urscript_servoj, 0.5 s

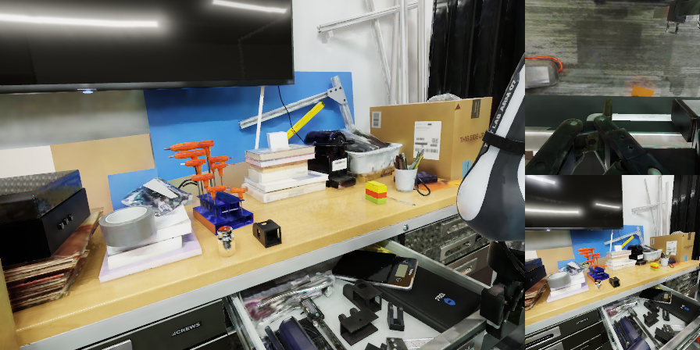R joints -9 6 -13 -165 14 173 -41, 311 -150 251, 2 -1 -100, -7 100 -1, 56. Camera 98 374 652, 91 -34 -23, -36 -93 -7
servoj([-0.1629, 0.1001, -0.2288, -2.8880, 0.2450, 3.0216, -0.7100])
rq_move(86)

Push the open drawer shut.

servoj([-0.1014, 0.2305, -0.2147, -2.6694, 0.2289, 2.9082, -0.5921])
rq_move(87)
